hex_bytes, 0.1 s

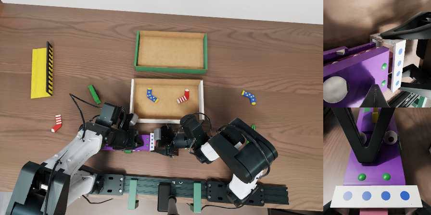R -20 902 155, -90 44 1, 2 2 100, 63. L -67 877 147, 65 76 -5, 76 -65 -1, 0. Camera 925, 1 95 31, 100 -1 0

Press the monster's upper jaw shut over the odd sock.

800800800800800800C0C80080080080A8067FAFFF
